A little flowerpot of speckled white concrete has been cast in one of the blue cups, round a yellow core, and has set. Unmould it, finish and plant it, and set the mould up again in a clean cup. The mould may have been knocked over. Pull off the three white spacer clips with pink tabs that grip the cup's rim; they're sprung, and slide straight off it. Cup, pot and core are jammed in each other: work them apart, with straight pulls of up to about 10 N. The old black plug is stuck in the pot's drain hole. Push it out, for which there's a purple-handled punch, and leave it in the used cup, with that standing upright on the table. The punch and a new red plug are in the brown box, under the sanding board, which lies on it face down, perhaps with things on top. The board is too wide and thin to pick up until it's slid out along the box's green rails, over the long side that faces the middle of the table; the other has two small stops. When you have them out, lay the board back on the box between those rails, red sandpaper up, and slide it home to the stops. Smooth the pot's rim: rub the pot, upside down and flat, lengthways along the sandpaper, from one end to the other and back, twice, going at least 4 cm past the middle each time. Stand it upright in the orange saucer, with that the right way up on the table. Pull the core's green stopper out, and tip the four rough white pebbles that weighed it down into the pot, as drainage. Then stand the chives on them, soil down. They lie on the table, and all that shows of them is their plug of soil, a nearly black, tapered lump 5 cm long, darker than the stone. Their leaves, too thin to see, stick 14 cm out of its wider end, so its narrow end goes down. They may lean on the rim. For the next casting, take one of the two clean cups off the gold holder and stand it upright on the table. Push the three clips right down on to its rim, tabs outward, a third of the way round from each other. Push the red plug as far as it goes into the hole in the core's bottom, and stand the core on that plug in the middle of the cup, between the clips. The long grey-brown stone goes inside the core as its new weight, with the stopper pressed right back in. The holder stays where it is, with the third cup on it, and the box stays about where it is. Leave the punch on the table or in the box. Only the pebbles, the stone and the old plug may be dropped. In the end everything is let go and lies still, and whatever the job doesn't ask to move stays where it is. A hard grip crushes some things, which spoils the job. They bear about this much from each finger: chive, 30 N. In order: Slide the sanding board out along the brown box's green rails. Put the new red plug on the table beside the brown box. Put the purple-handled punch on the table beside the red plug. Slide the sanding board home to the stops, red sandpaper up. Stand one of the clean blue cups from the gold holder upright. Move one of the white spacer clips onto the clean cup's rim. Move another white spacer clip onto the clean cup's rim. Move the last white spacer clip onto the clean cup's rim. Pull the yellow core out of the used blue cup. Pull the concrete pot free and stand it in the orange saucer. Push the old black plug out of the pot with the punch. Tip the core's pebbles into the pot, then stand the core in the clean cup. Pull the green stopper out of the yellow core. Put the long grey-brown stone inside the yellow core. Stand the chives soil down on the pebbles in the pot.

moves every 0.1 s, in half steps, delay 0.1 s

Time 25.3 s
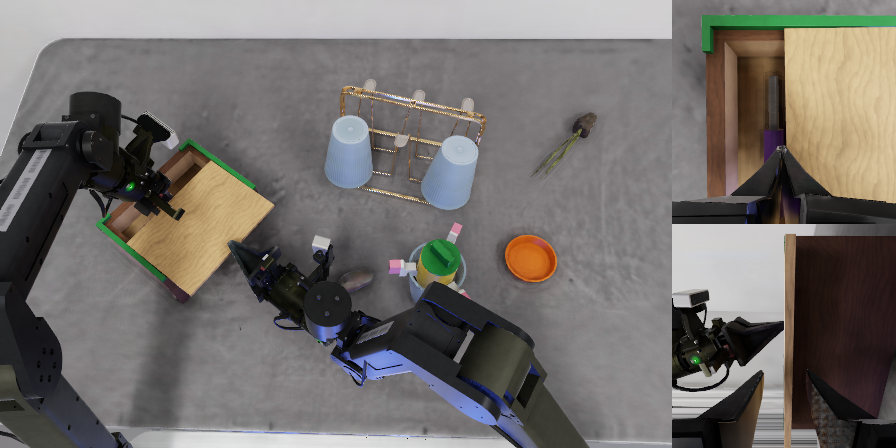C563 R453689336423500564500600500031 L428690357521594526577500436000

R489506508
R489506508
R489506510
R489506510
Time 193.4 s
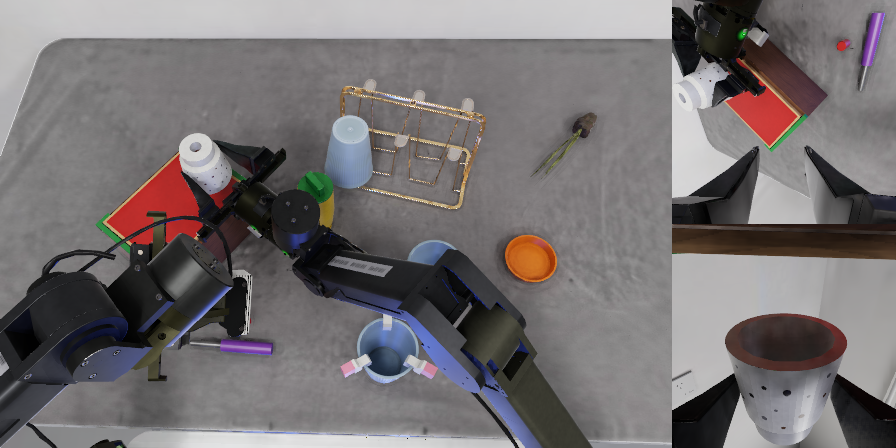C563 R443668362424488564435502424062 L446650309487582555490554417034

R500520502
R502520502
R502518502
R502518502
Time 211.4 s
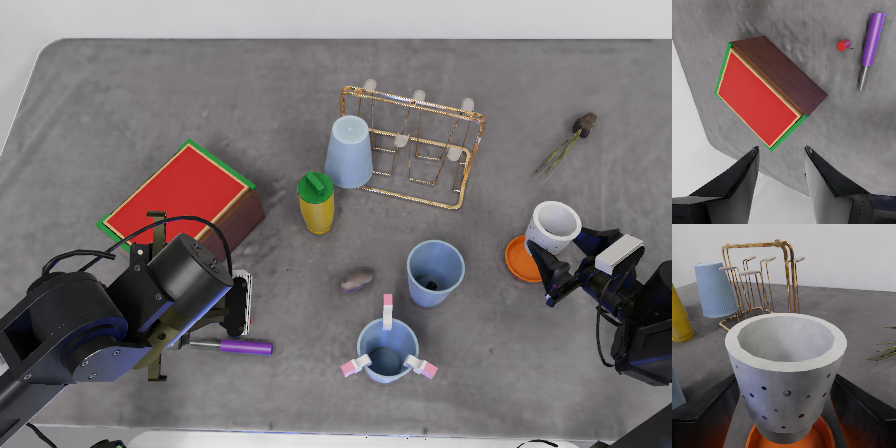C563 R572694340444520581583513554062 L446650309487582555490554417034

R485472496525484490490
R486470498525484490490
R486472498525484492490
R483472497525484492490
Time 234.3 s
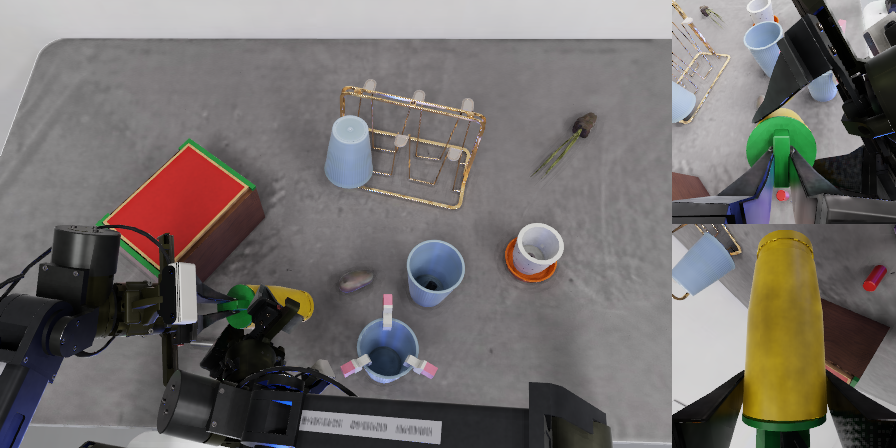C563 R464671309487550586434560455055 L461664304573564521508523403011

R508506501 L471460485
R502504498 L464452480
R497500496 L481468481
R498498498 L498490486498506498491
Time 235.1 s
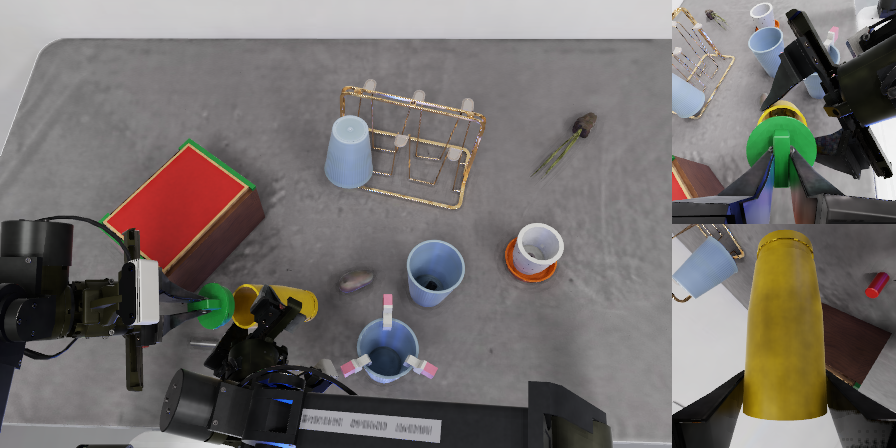C563 R465672309488551586435561455055 L455657302573565521508524403011

L502498498
hold
hold
hold
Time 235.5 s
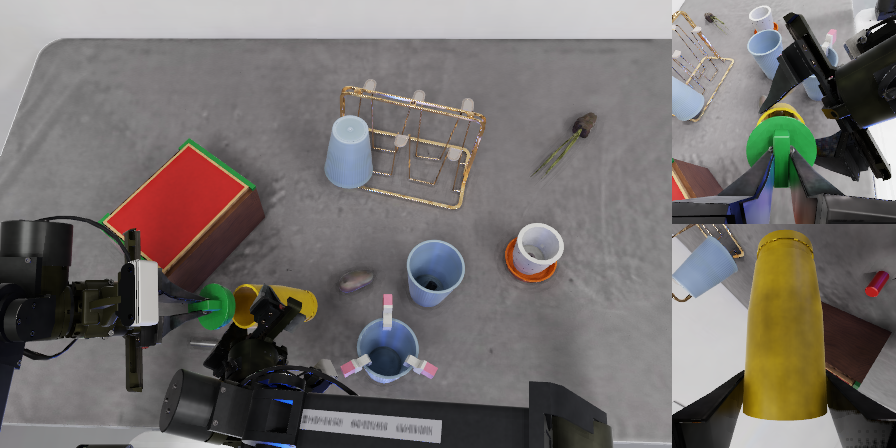C563 R465672309488550586435561455055 L456656302574564521507524403011

hold
R509504492496508513490
R520508487492516528490
R526512484490520536490
R528510485488522538490
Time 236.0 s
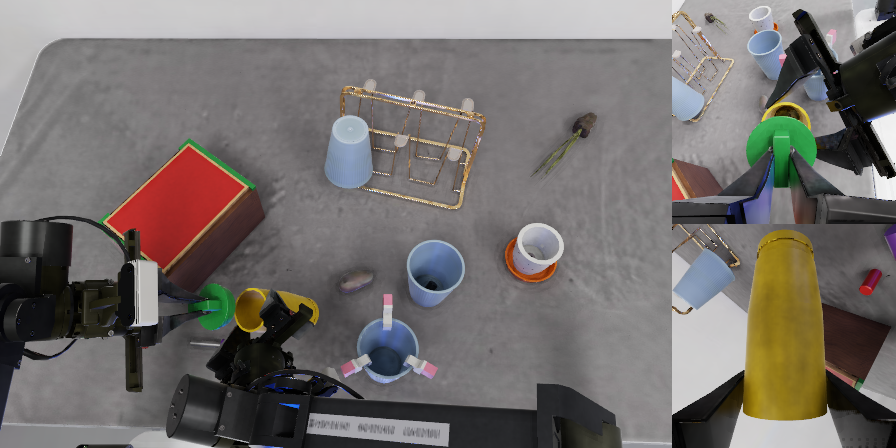C563 R468673307488552585426553457055 L456656302574564521507524403011

R526508486488522538490
R526506486488524538490
R528504487488524538490
R528504487488524538490
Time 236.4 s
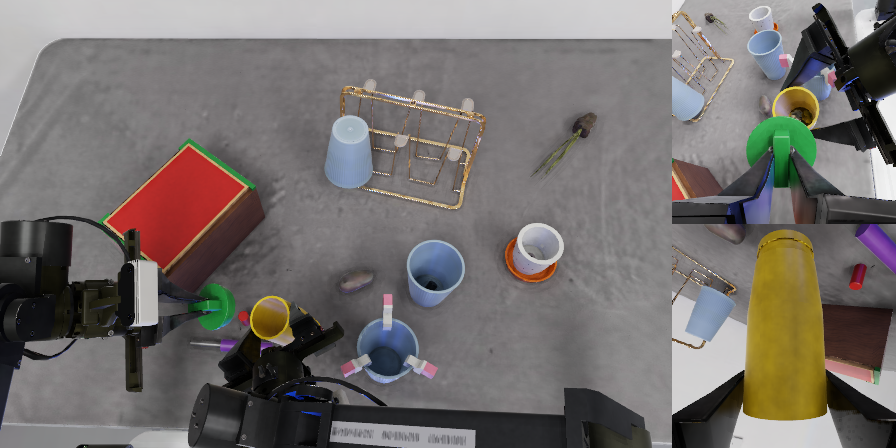C563 R474674304487555583409528468055 L456656302574564521507524403011

R529500489488524538490
R527498491488524538490
R529496493488526536490
R530494495488526538490
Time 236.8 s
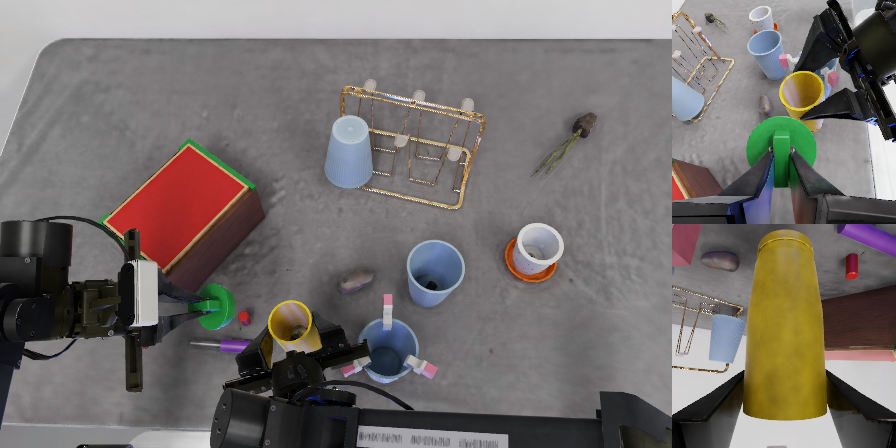C563 R479673303487557581402504481055 L456656302574564521507524403011

R531492501488526538490
R529490505488526538490
R528488508488526538490
R528488508488526536490
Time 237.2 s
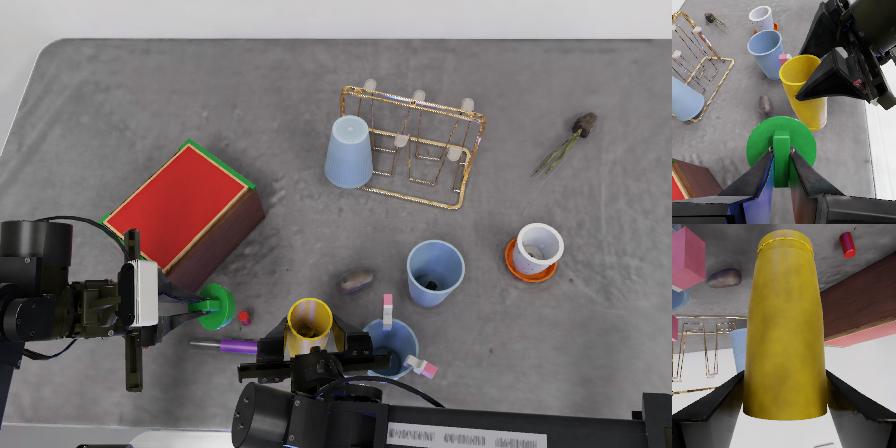C563 R484671303486558580401483495055 L456656302574564521507524403011

R531486513488528536490
R531486515488528536490
R532486519488528536490 L507504493498506514491
R530486519488528538490 L516508485495512529491
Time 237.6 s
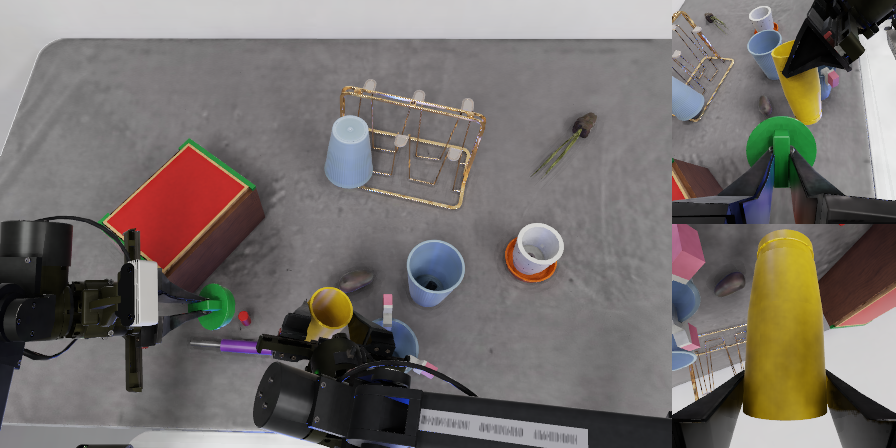C563 R491668305487560579408463513055 L456656301573565520506524403011

R530486523488530538490 L513514484495512541491
R529486526488530536490 L507516483495510545491
R531486527488530536490 L505516483501510544491
R531486527488530536490 L505514483503508544491
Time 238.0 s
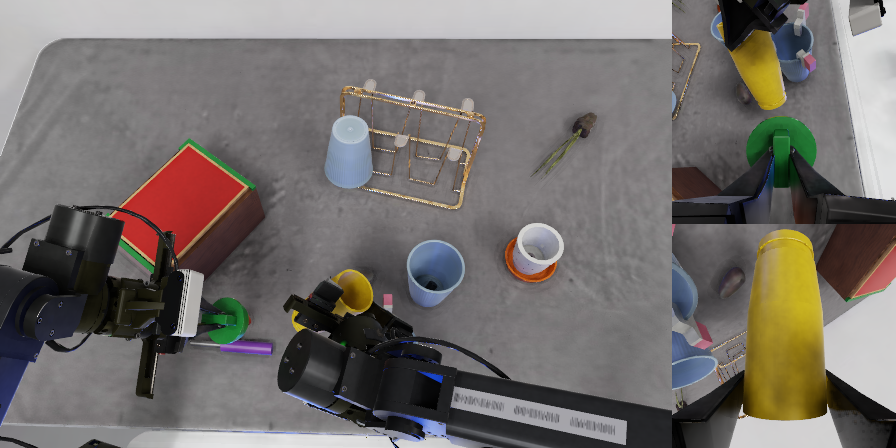C563 R497666310489562577422447532055 L460658297558580511489521403011

R527486526490528536490 L504512485509506541491
R522488523491524532490 L500510490512504537491
R517490517492520528490 L499508494511502529491
R506494509495512517490 L496504501507500517491
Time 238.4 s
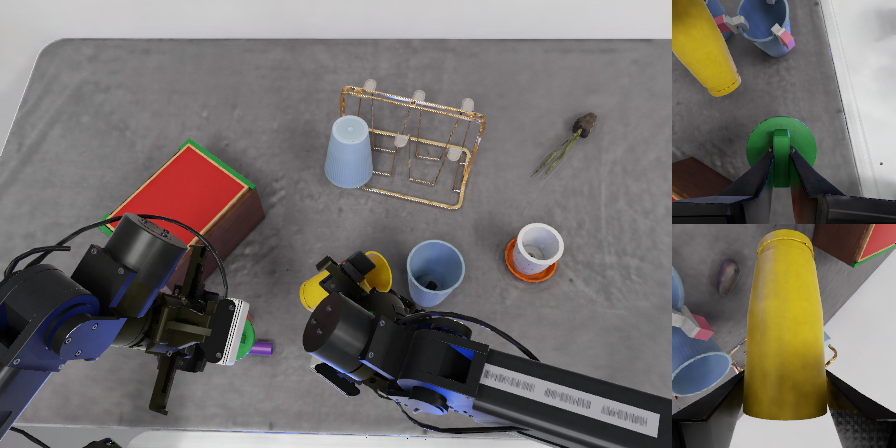C563 R503663315491564576438436546055 L462660293539591511476521405011

R503496508494510515490 L496504503508500513491
R506494509495510517490 L500502502510500513491
R506492513497512517490 L500502502512500514491
R504492512497512517490 L500502502512500514491
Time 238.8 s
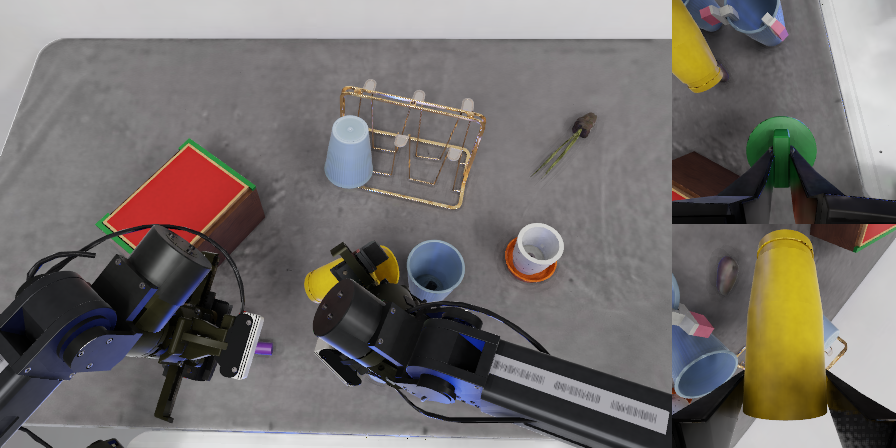C563 R506663317492566575447434552055 L463661292531594514471523407011

R504492512497510517490 L500500502510500513491
R504492512497510517490 L500500502510500513491
R501490508498508514490 L499500504510500509491
R497492505498504512490 L497500507507498505491
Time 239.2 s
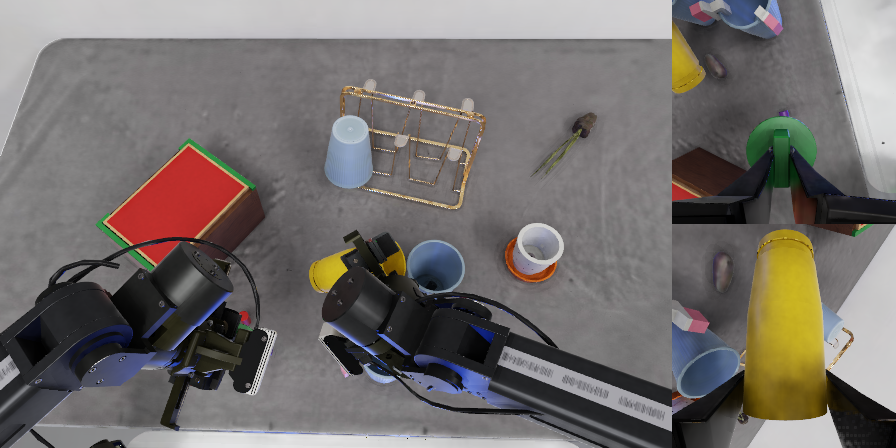C563 R508663319493566574452432556055 L463661291526595517467525409011

R494494501500502510490 L497498509505496503491
R492494501499502508490 L497498509
R492494501499502508490 L497498509
R492494501499502508490 L497498507
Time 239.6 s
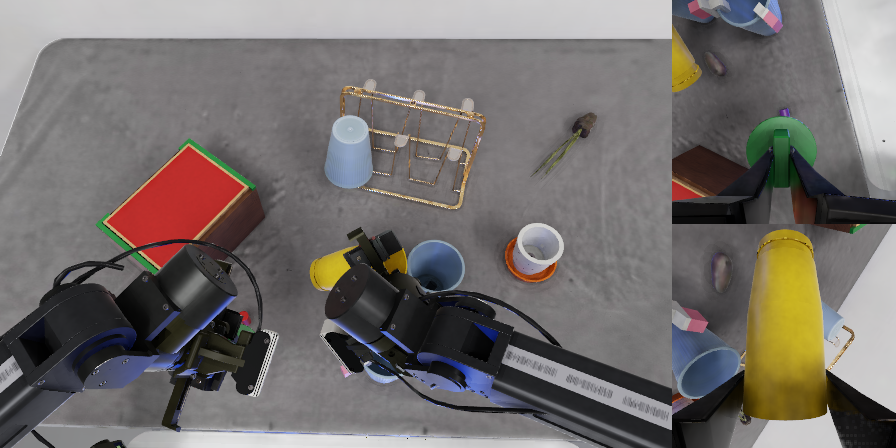C563 R508663319492567574455431557055 L463661291524595518468525409011

R492496501 L499498504
R494496503
R496498503
hold
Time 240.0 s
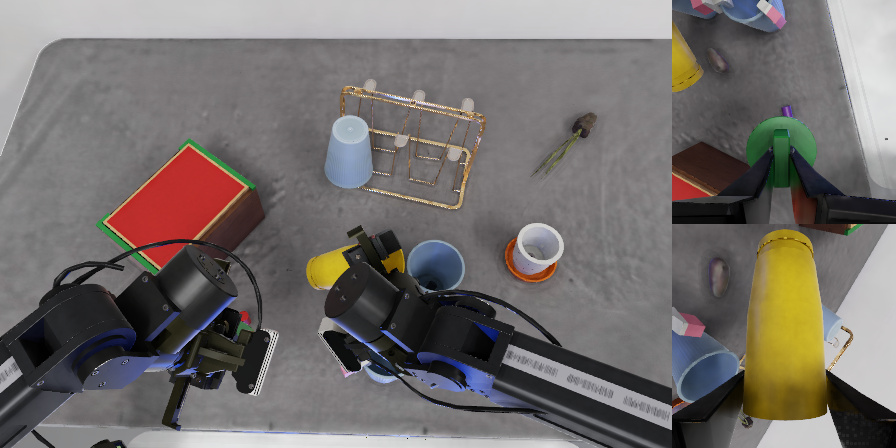C563 R508662319491567574456430557055 L463661291523595519468526409011

hold
hold
R516498512498512511490 L507502495513506508491
R531496525493524521490 L514506488525512518491
R541492530492530528490 L518508485534514519491
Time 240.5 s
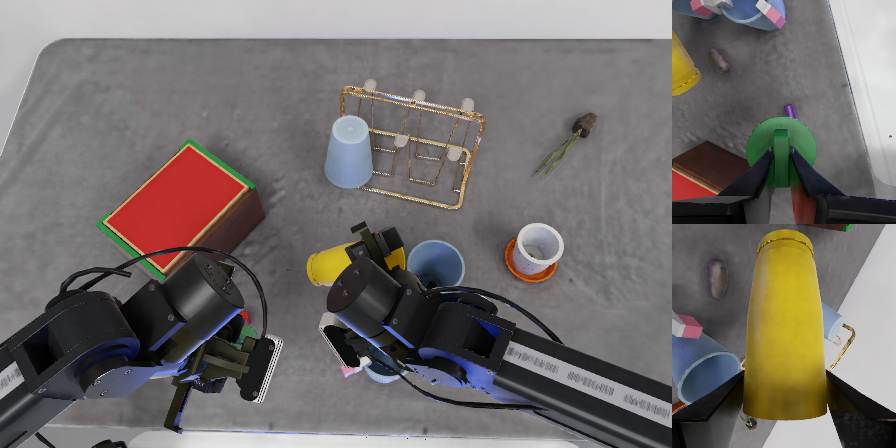C563 R510662321492567573465429561055 L465661290520595525462531413011

R541492528493530530490 L514510489537510516491
R541496526491530530490 L515508493540510510491
R541500528490532528490 L517504493543510505491
R543500525490532528490 L519502493543512501491
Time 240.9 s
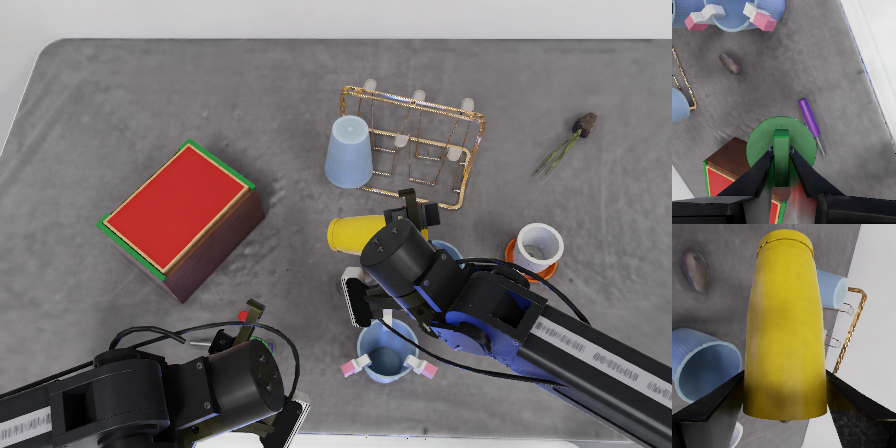C563 R518661328495570572493428569055 L468663286516588546450547427011

R542502523492532528490 L519502493542512497491
R542502523492532528490 L517502493543512491491
R542502523493532530490 L517500493543512489491
R544504523493532530490 L515498491542512485491
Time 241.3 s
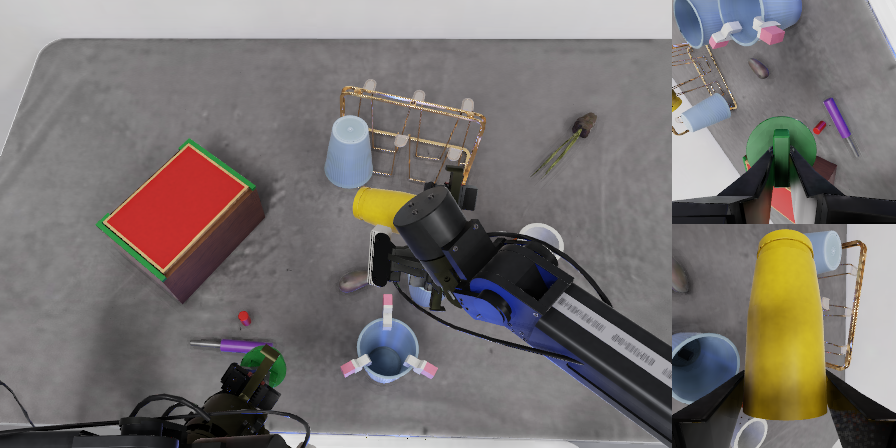C563 R527662333498572569521433571055 L472665283525573564444565448011

R544504521493532530490 L514498489542514483491
R542504521492532528490 L510494496526508488491
R542506519494532527490 L505490503513500492491
R544508519494532527490 L501492506505498495491
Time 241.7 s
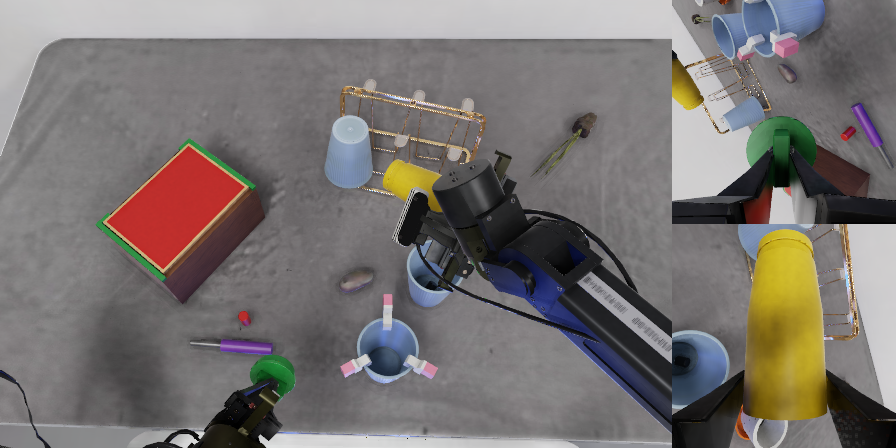C563 R536662337500575566547441566055 L474665281534559573446576463011

R544510519495532529490 L499496504
R543512517495534529490 L499496504
R543514517494532527490 L497496505
R543516515494532527490 L499498504
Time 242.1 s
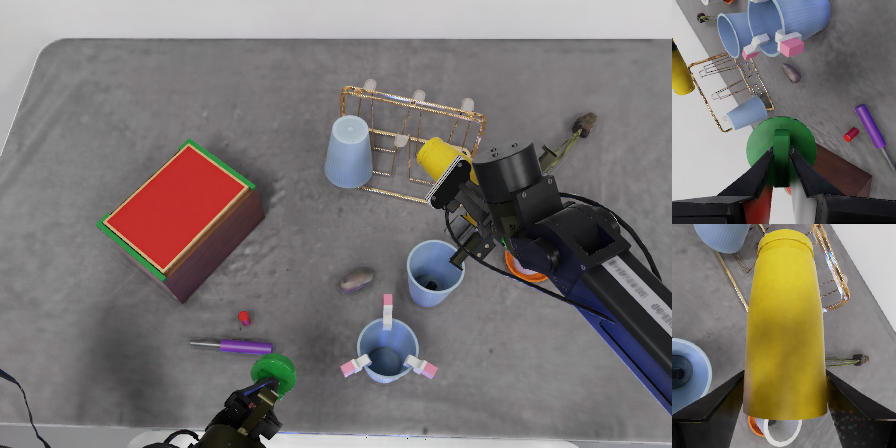C563 R544664341501577564568452556055 L474665281534559573447576464011

R543518515494532527490
R545518513494534527490
R545520513494534527490
R544522511494532527490
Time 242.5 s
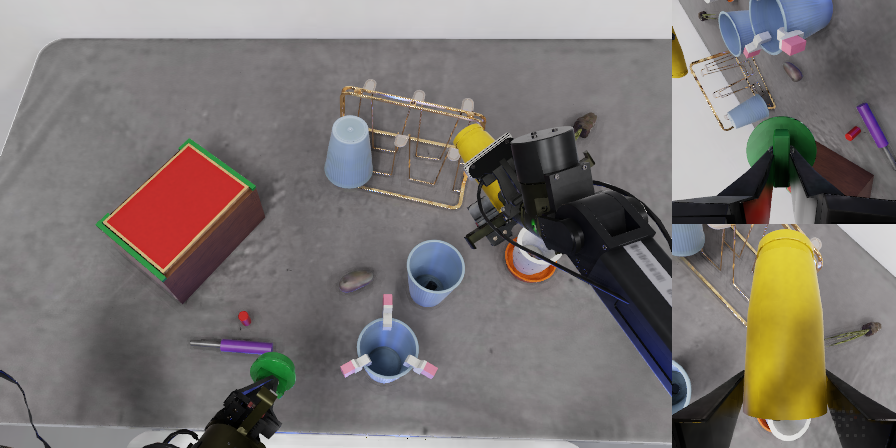C563 R555667344503579561588469537055 L474664282534558574447577464011

R544522511496532527490
R544524509496532527490
R544526509496534527490
R542528507496532525490
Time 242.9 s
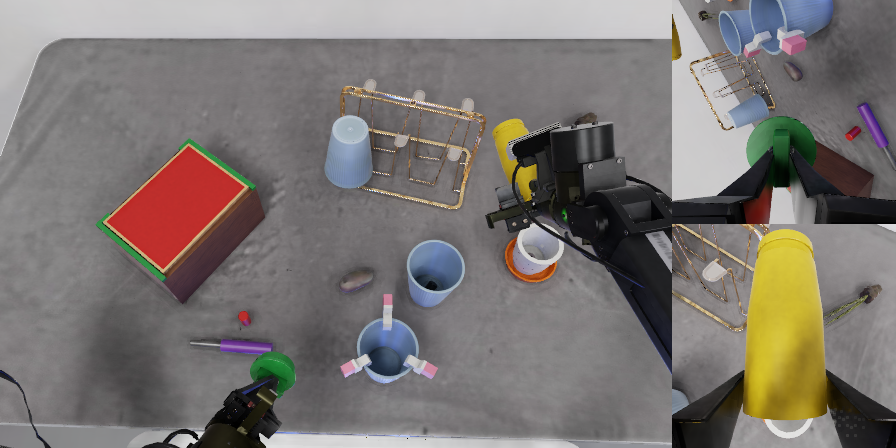C563 R563670346503581558597483519055 L474665282534558574447577464011

R537528504495528521490
R527524502497520517490
R514524502500512510490
R506524501499506506490
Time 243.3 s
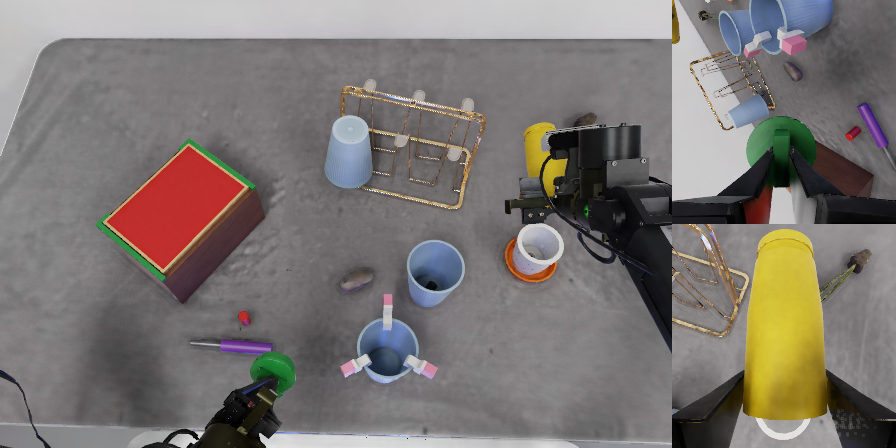C563 R570675346503583556600495501055 L474665282534558574447577464011

R504522501
R504518501501502504490
R504518501
R504518501500502502490
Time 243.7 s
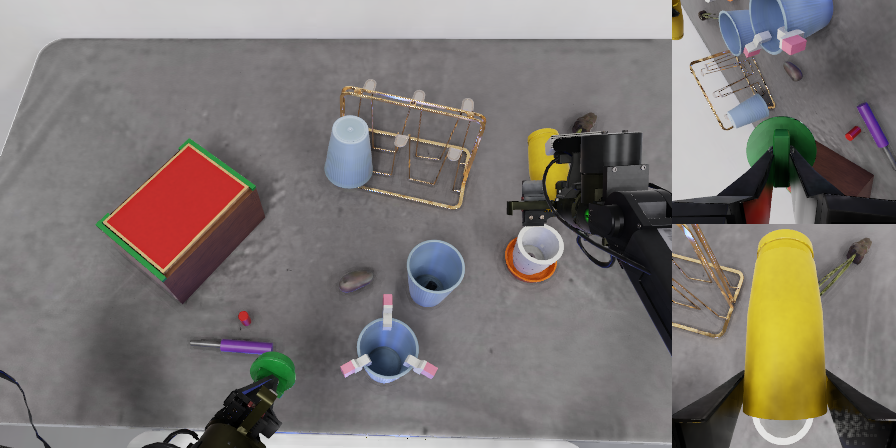C563 R572679346503583556600499497055 L474665282534558574447577464011

R504518501498502502490
R502516500
R500510498
R498504498
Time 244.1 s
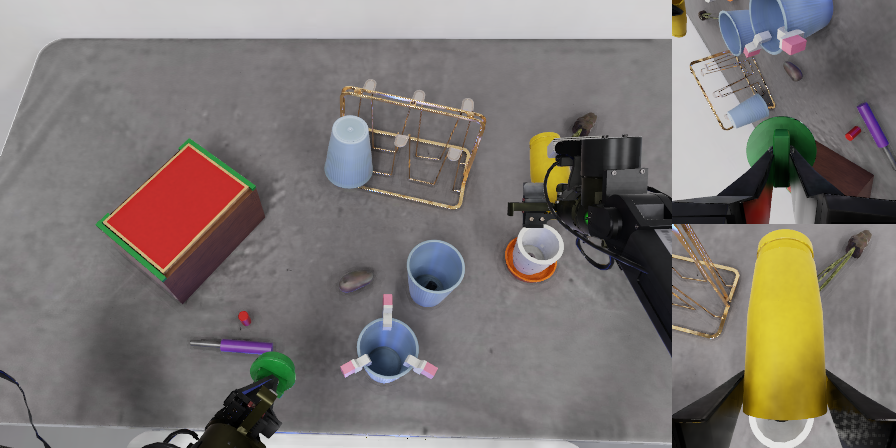C563 R572681346503583555600500496055 L474665282534558574447577464011

hold
hold
hold
hold
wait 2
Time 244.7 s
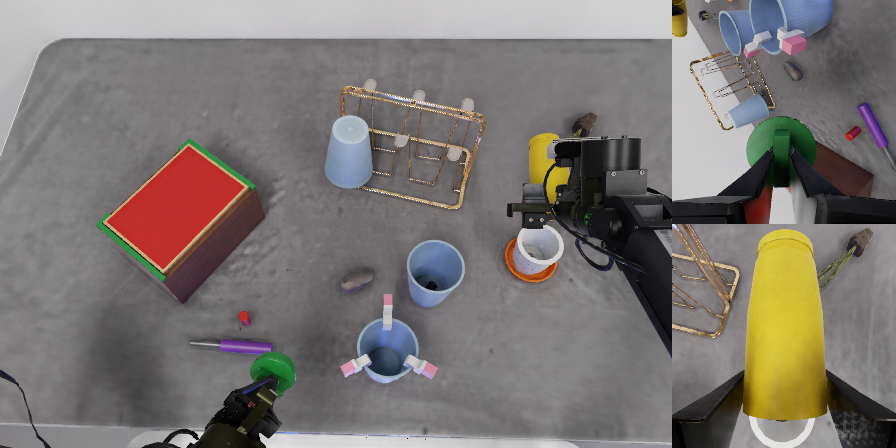C563 R572681346502583555600500496055 L474665282534558574447577464011

hold
R498524500
R498544500
R498538500
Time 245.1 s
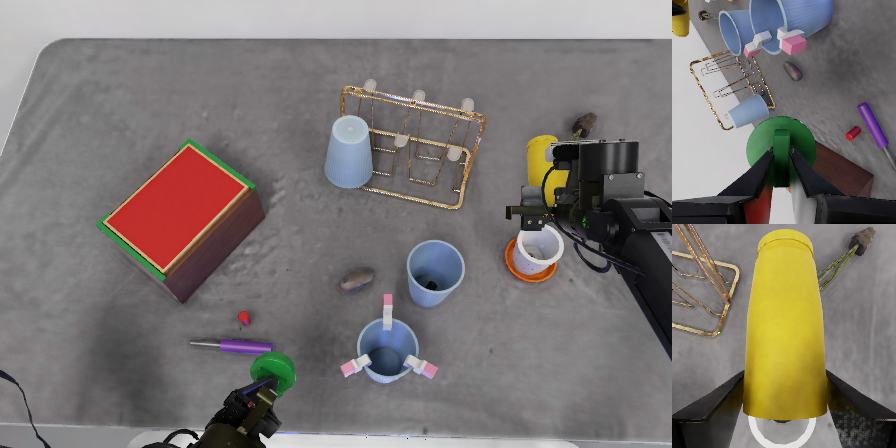C563 R572686346502584555600500496055 L474665282534558574447577464011

R498522500510500500490
R498516500520500501490
R498506500528502499490
R499492504532502499490
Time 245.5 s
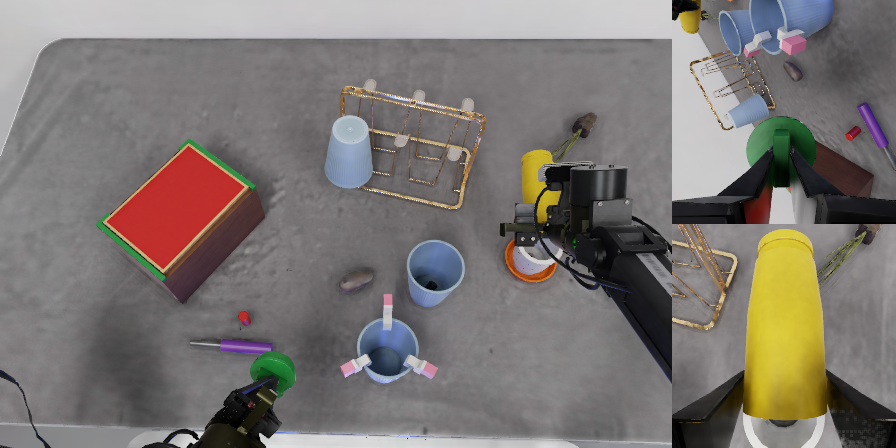C563 R571691344502579561600500497055 L474665282534558574447577464011

R501482506534502498490
R505482503534502498490
R504486501532502499490
R502486502534502498490
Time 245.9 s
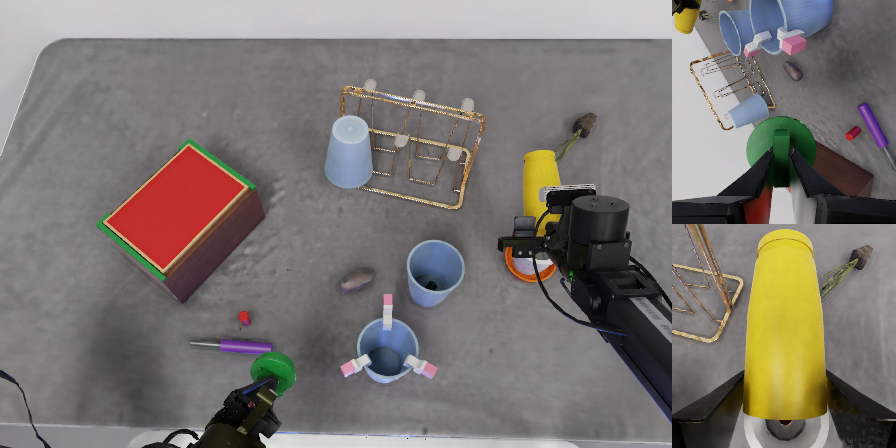C563 R571690343502566576600500497055 L474665282534558574447577464011

R502484502534502498490
R502484502534502498490
R502484502534502498490
R502484500534502498490
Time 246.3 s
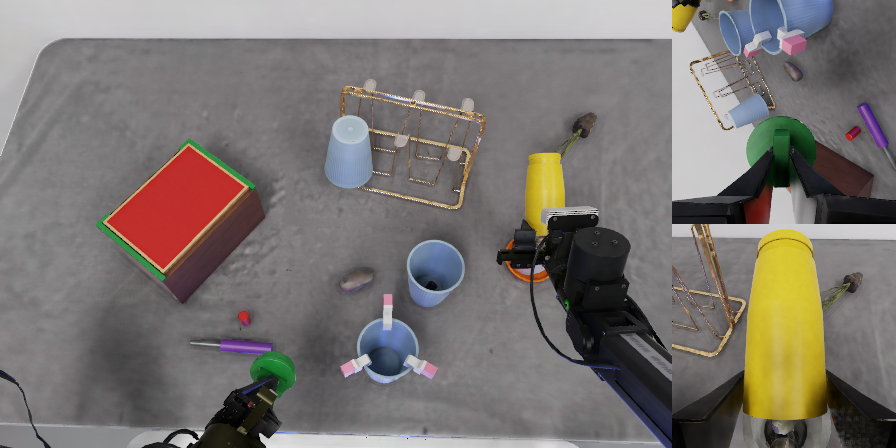C563 R571690343503552586600500497055 L474665282534558574447577464011

R502486500534502498490
R502488500534502498490
R504488497534500498490
R503484495534500498490
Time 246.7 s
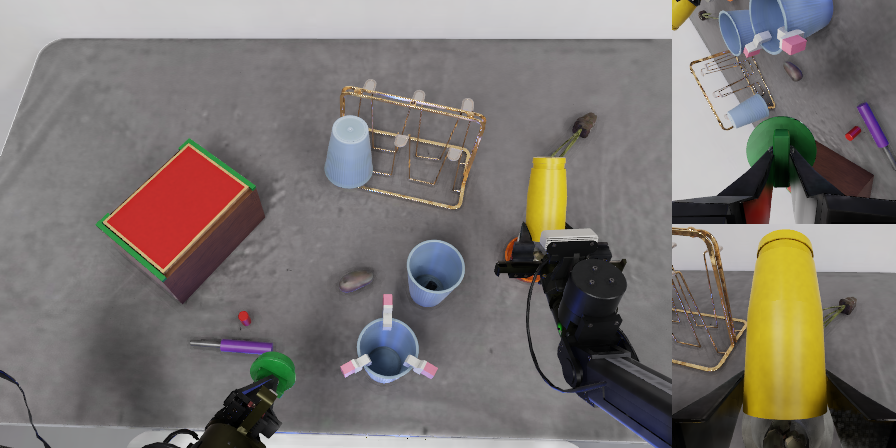C563 R571690342503534594600500497055 L474665282534558574447577464011

R503484495535502500490
R501484496535502500490
R502484498524500500490
R502480500514502500490
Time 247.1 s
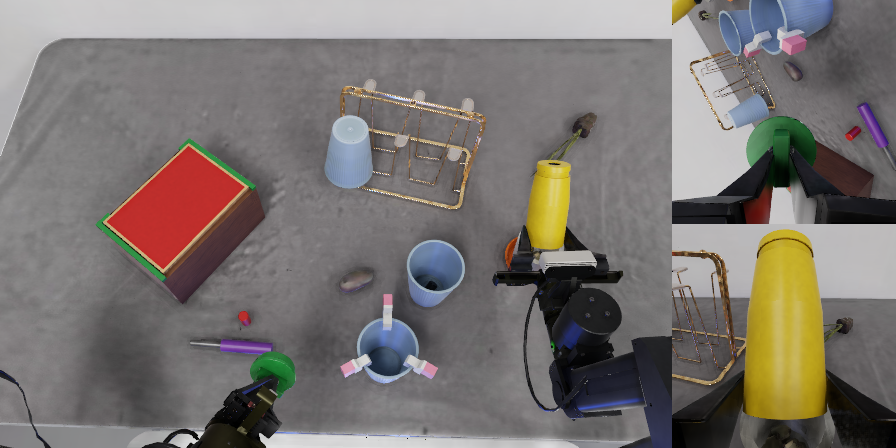C563 R571689341503515599600500497055 L474665282534558574447577464011

R502490500
hold
R504502497
R504502497
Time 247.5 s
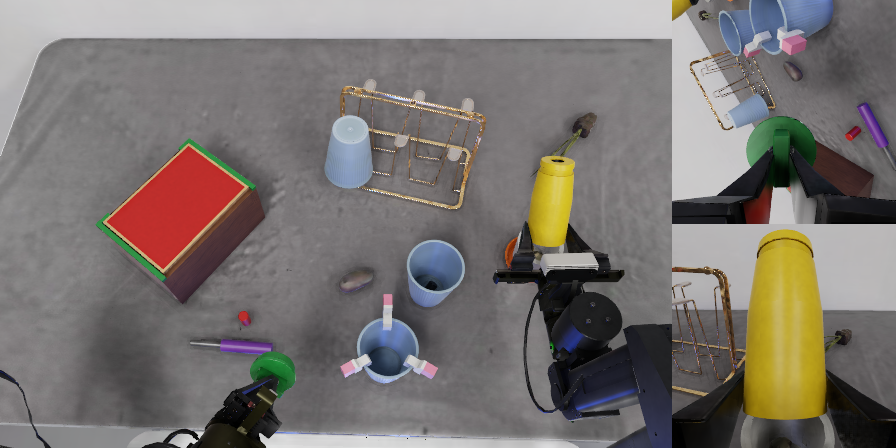C563 R571688341504513599600500496055 L474665282534558574447577464011

R502502498
hold
hold
hold
hold
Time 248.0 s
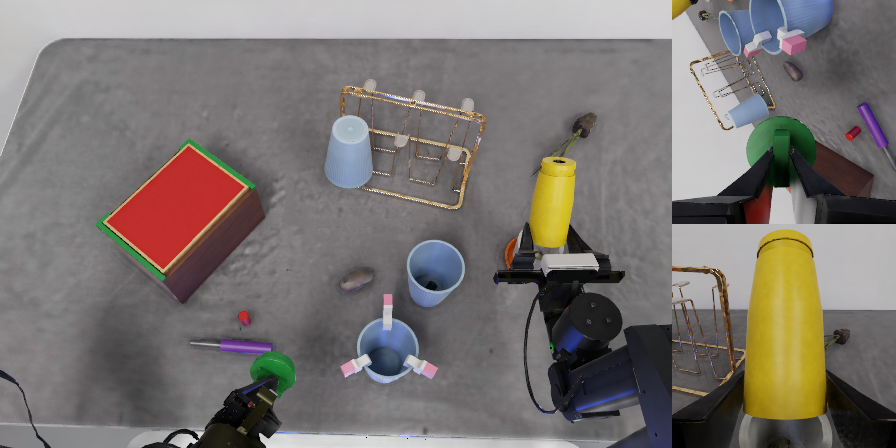C563 R572688341504513599600500496055 L474665282534558574447577464011

R500488502492498499490
R501472504484498501490
R499472506476500500490
R499486504468500501490
R495484505466498504490
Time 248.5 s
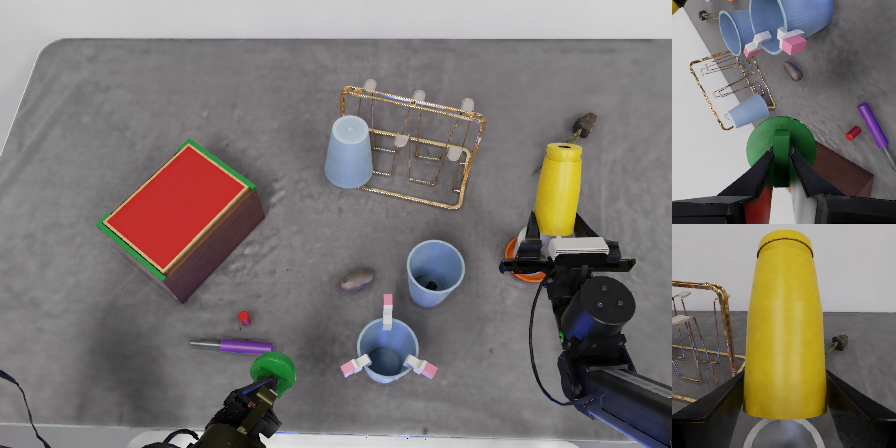C563 R572680342504522598600499496055 L474665282534558574447577464011

R493476505468498505490
R466476504473492519490
R439482502475484531490
R425492498476482538490
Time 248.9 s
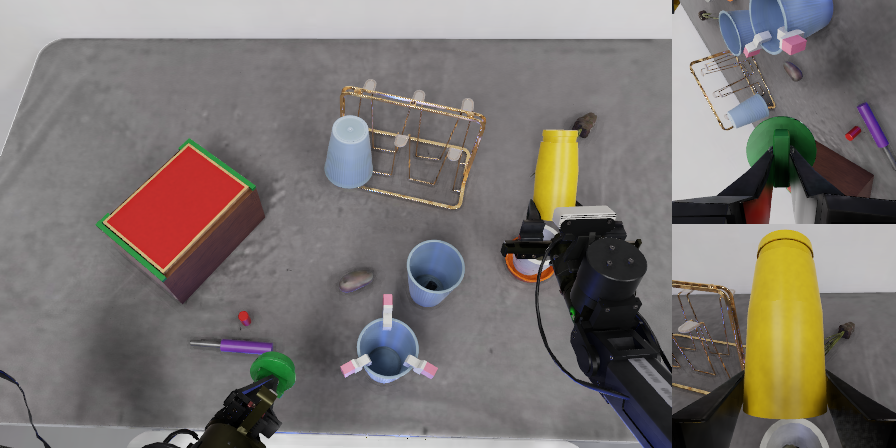C563 R566674343497537593600508500055 L474665282534558574447577464011

R424494494476484538490
R427496488476486538490
R427496486474486539490
R428496482472488537490
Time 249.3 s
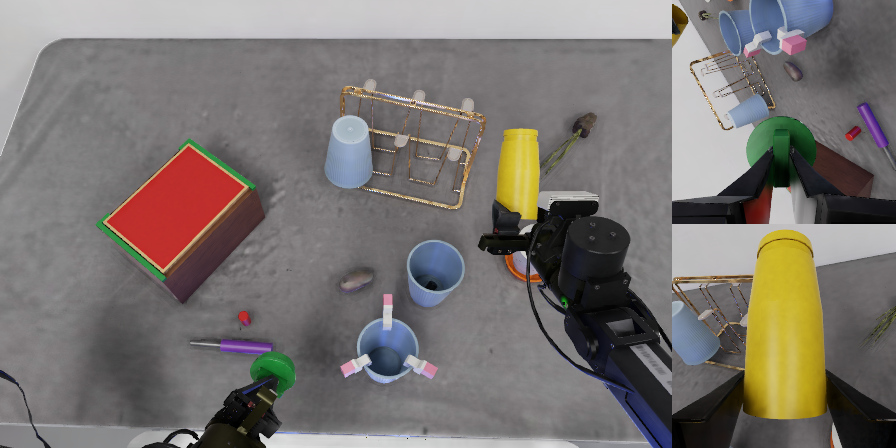C563 R554673342480547586596528507055 L474665282534558574447577464011

R427496478472488537490
R429496473471490535490
R430496471469492534490
R432494469467492532490
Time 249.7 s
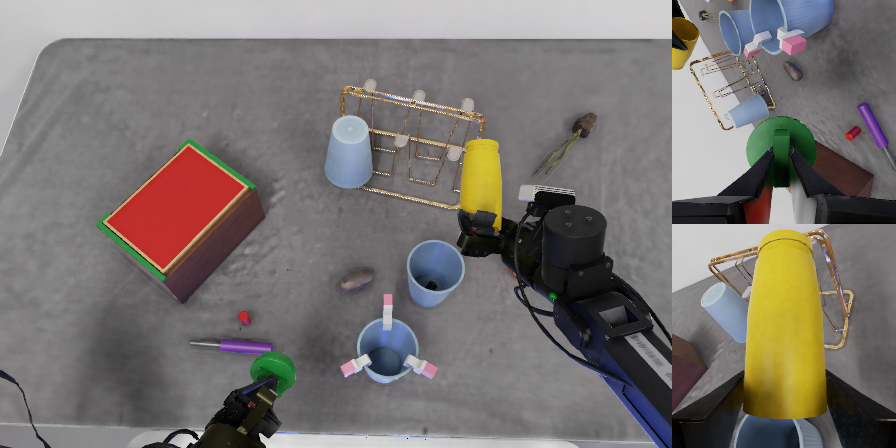C563 R540673337463555575587550506055 L474665282534558574447577464011

R434492468467492532490
R434492466464494530490
R436488466462494529490
R436486468462494527490
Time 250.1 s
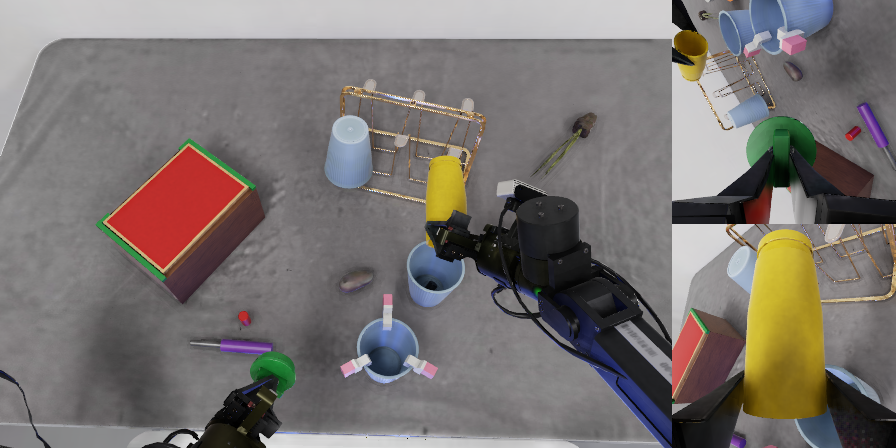C563 R528672331449561560576565498055 L474665282534558574447577464011

R436484468462496527490
R435482472460496525490
R435478476459496523490
R434476483457496519490
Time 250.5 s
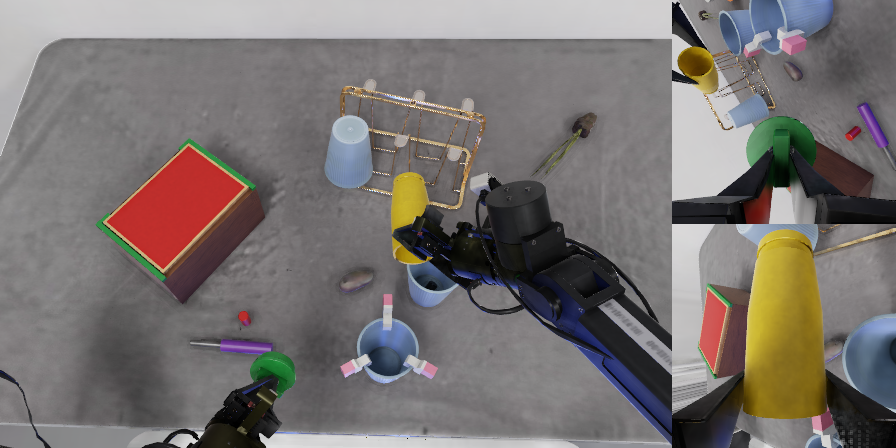C563 R515669326437565543565574483055 L474665282534558574447577464011

R433476485456496517490
R429478487456498515490
R429480489454498514490
R428482492453498512490
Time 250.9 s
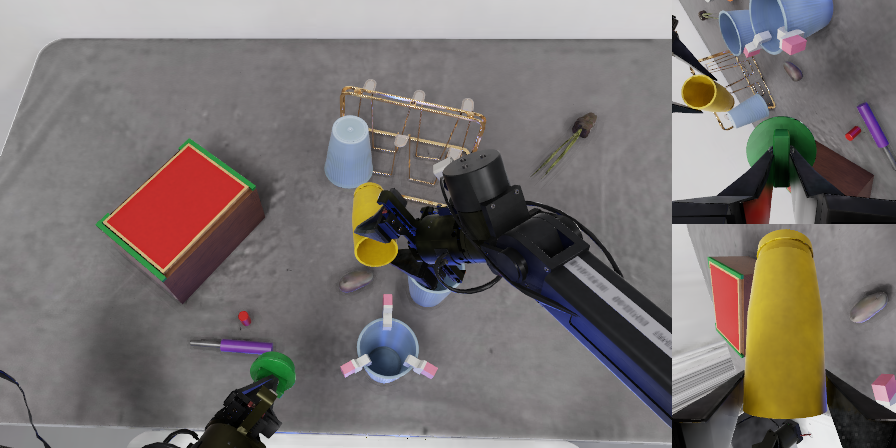C563 R500665325429567522557573462055 L474665282534558574447577464011

R428484492453498510490
R427488490453498508490
R429492489450500506490
R431498487450500504490
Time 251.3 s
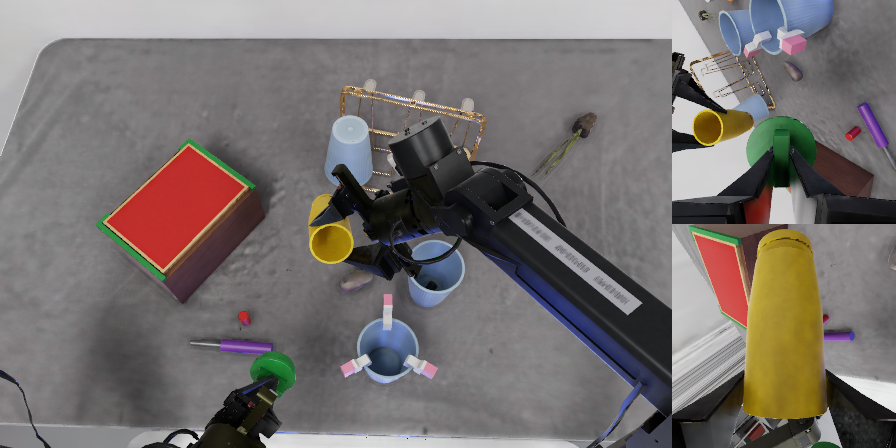C563 R488662325425566506554565446055 L474665282534558574447577464011

R433502487450500502490
R434508483449498500490
R436512480449498498490
R437518474449500496490
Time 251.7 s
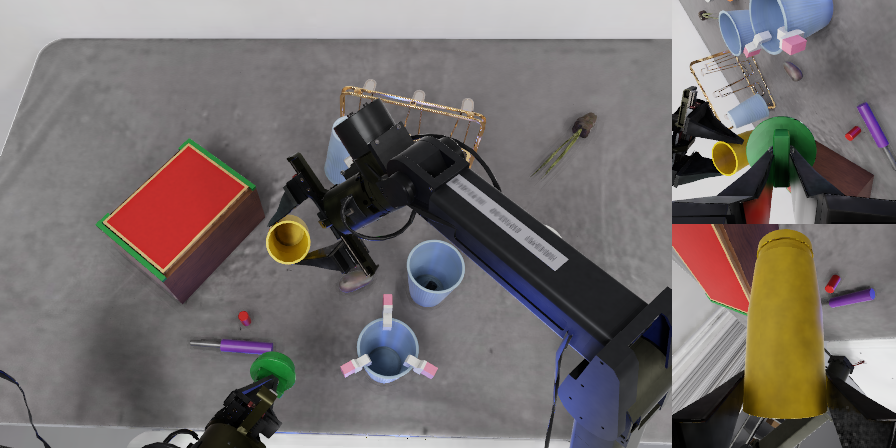C563 R472663323425564484553545429055 L474665282534558574447577464011

R441520471449500496490
R442524469448500494490
R446528466448500492490
R454534465452500492490
